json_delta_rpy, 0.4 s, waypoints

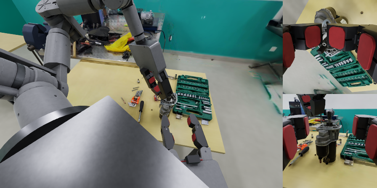R 430 130 202, 66 75 4, 75 -66 0, 106. L 487 273 204, 13 -37 -92, 25 91 -33, 2. Base. Head 46 48. Camera 118 44 690, 47 48 -75, 71 -70 0

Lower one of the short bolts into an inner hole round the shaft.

{"right": {"grip": 0.99}, "left": {"position": {"x": -0.7, "y": 0.0, "z": -4.2}, "rotation": {"roll": 0.0, "pitch": 0.0, "yaw": -0.1}, "grip": 0.00}}
